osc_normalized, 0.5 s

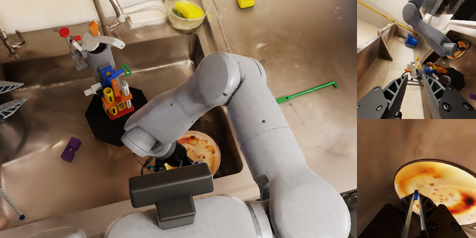R 282 -96 41, -13 -49 -86, 83 42 -36, 7. L 357 250 479, 41 -86 -31, -48 8 -87, 30. Camera -71 19 1115, 43 -9 -90, -21 -98 0

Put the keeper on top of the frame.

[0.006, 0.007, 0.083, -0.002, -0.001, 0.002, 1.00, 0.000, 0.000, 0.000, 0.000, 0.000, 0.000, 0.26]
